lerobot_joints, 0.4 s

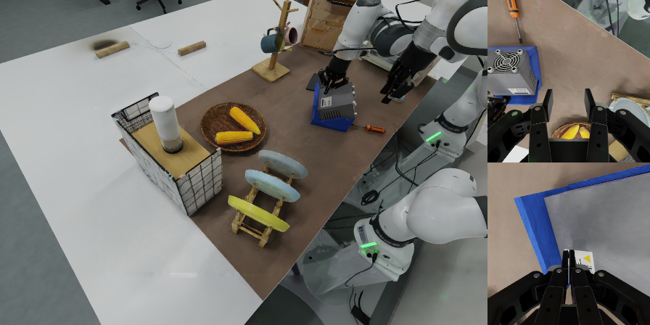R joints 16 33 33 -83 -17 110 124, 513 94 131, -1 1 -100, -95 -30 0, 4. L joints -6 -42 -18 -133 -12 92 134, 297 210 306, 4 1 -100, -48 88 -1, 45. Camera 254 958 743, 34 -44 -83, -72 -69 8
{"right_j1.pos": 15.5, "right_j2.pos": 32.9, "right_j3.pos": 33.0, "right_j4.pos": -82.9, "right_j5.pos": -17.3, "right_j6.pos": 109.7, "right_j7.pos": 124.0, "right_grip.pos": 4, "left_j1.pos": -5.8, "left_j2.pos": -42.5, "left_j3.pos": -17.9, "left_j4.pos": -132.8, "left_j5.pos": -11.8, "left_j6.pos": 92.4, "left_j7.pos": 134.1, "left_grip.pos": 51}

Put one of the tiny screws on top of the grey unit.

{"right_j1.pos": 15.3, "right_j2.pos": 32.9, "right_j3.pos": 32.8, "right_j4.pos": -85.1, "right_j5.pos": -18.1, "right_j6.pos": 112.7, "right_j7.pos": 124.5, "right_grip.pos": 0, "left_j1.pos": -5.8, "left_j2.pos": -42.5, "left_j3.pos": -17.9, "left_j4.pos": -132.8, "left_j5.pos": -11.8, "left_j6.pos": 92.4, "left_j7.pos": 134.1, "left_grip.pos": 51}
